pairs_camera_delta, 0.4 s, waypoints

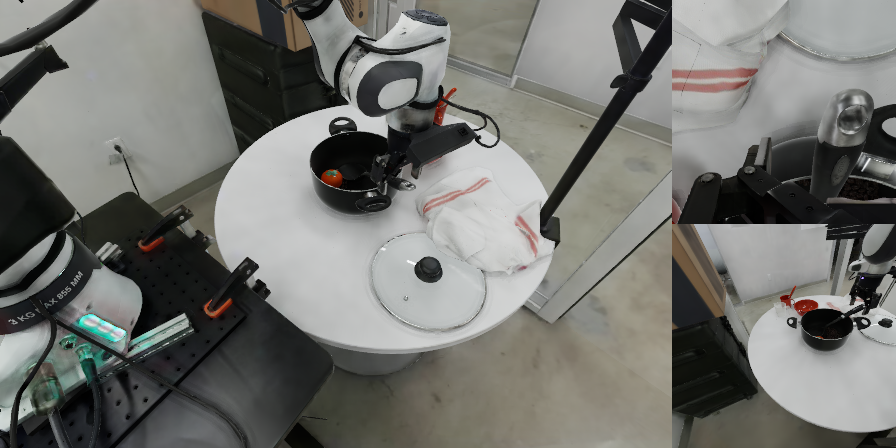R 142 -88 748, 4 65 76, -86 41 -31, 88. Camera 650, -4 -65 -76

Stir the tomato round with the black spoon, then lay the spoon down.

position x=+0 y=-1 z=+0 rotation rx=+0.1 ry=+0.4 rz=+0.4 grip=-40
